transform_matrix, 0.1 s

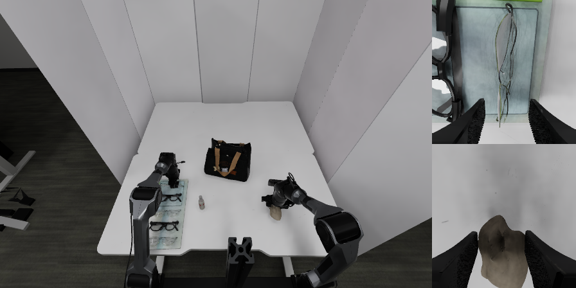R 312 -235 79, 14 -3 -99, -14 -99 1, 51. L 458 276 54, 4 -1 -100, 100 4 4, 47. Camera -126 27 973, 69 2 -72, 1 -100 -2
right matrix: 0.979 -0.143 0.143 0.312 -0.140 -0.990 -0.030 -0.235 0.145 0.009 -0.989 0.079; gripper: 0.051
left matrix: -0.037 0.999 0.038 0.458 0.999 0.037 -0.008 0.276 -0.010 0.038 -0.999 0.054; gripper: 0.047

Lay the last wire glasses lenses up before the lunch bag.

right matrix: 0.980 -0.143 0.142 0.311 -0.140 -0.990 -0.030 -0.235 0.145 0.009 -0.989 0.078; gripper: 0.041
left matrix: -0.037 0.999 0.002 0.454 0.999 0.037 -0.005 0.278 -0.005 0.002 -1.000 0.045; gripper: 0.046
